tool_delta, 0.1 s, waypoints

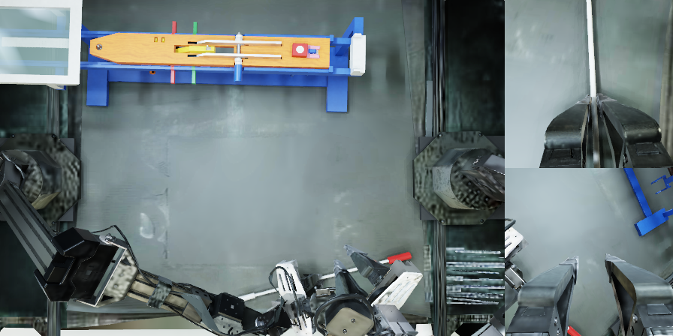R 151 611 -138, -38 74 56, 46 -38 80, 26. L 147 824 -233, 69 70 18, 26 0 -96, 5. Camera 839, 0 100 2, 100 0 0

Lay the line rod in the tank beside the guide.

R500500500500500501501 L517497478500500500495
